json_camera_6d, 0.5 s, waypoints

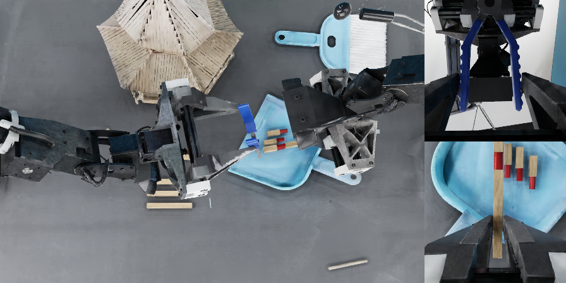R 161 -5 763, -32 32 89, -19 -94 27, 7. L 39 -16 647, 97 -15 21, -21 -94 27, 52. Camera 809, -1 -27 -96
{"right": {"position": [0.161, -0.005, 0.763], "rotation": [-0.929, 0.082, -0.361, -0.190, -0.943, 0.274], "gripper": 0.007}, "left": {"position": [0.039, -0.016, 0.647], "rotation": [-0.154, 0.304, 0.940, -0.205, -0.941, 0.270], "gripper": 0.052}}

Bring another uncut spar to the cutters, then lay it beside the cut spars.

{"right": {"position": [0.162, -0.003, 0.763], "rotation": [-0.927, 0.087, -0.365, -0.197, -0.941, 0.276], "gripper": 0.000}, "left": {"position": [0.078, -0.013, 0.676], "rotation": [-0.122, 0.302, 0.945, -0.183, -0.943, 0.278], "gripper": 0.049}}
